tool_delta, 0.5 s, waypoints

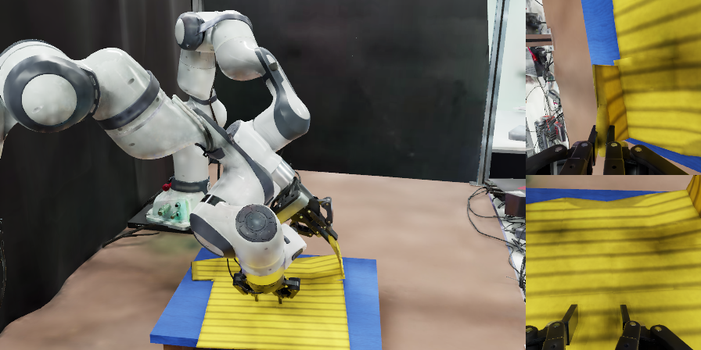R 13 648 1108, 7 77 63, 99 2 -13, 47. L 163 575 1268, 67 74 0, -72 65 24, 12. Camera 765, 0 31 95, 100 0 0

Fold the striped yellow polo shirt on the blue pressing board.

R497510502497501500499 L505549500520496487523
